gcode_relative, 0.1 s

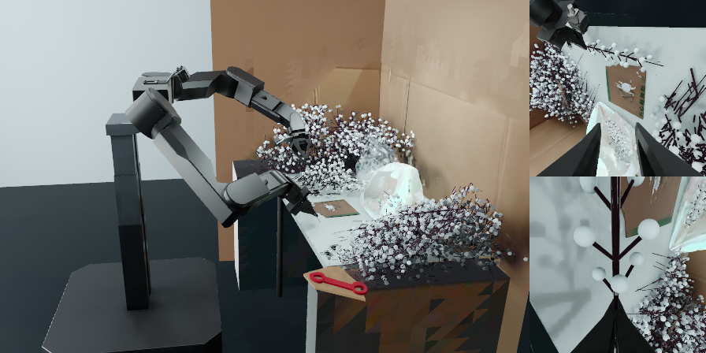R 537 -141 42, 72 -5 -69, 69 6 72, 0. L 551 118 165, 15 -69 -71, -4 71 -70, 34. Camera 138 -1757 787, 13 93 -34, 99 -13 0

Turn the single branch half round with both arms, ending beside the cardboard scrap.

T1 G91 G1 X0.0 Y0.2 Z-1.2
T2 G91 G1 X0.0 Y0.0 Z0.0 A0.0 B0.0 C0.0 S34.0
